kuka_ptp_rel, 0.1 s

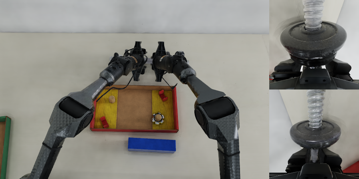R joints 20 134 -100 13 23 97, 549 -87 50, 54 28 -79, -83 3 -55, 24. L joints -31 146 -118 -8 23 -104, 555 -40 51, 57 -40 -72, 77 -2 63, 59. Camera 11 0 909, 42 0 -91, 2 -100 1

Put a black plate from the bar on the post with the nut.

R: PTP_REL {A1 -0.22, A2 -0.56, A3 1.92, A4 2.62, A5 -2.81, A6 -2.39}
R: GRIP(0.0)
L: PTP_REL {A1 -0.09, A2 -0.05, A3 0.18, A4 0.21, A5 0.03, A6 -0.36}
L: GRIP(16.9)
